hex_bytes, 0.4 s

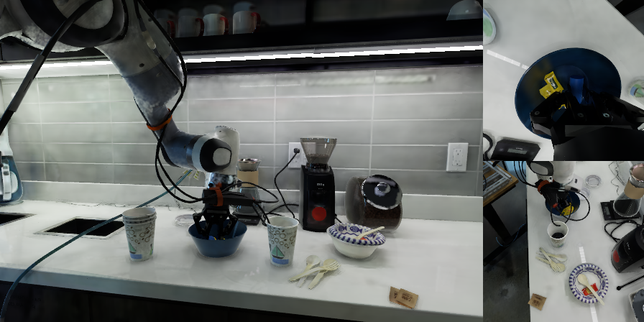R -88 324 710, -13 99 -3, -95 -14 -28, 30. Camera 347, 0 10 99, 100 0 0

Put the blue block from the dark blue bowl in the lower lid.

8018106DD800800800FF9
